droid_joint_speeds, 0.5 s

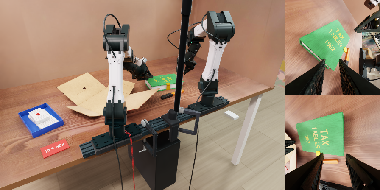R joints -20 84 56 -54 -21 -2, 273 -289 100, 24 28 -93, -26 -90 -34, 49. L joints -33 117 73 -15 45 4, 325 -92 80, -6 -80 -60, -73 -37 58, 32. Camera -592 453 565, 76 -42 -49, -48 -88 0

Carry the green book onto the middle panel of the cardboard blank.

[-0.47, 0.67, 0.42, -0.40, -0.52, -0.69, 0.43, 0.03, 0.06, 0.20, -0.33, -0.01, -0.53, 0.49]
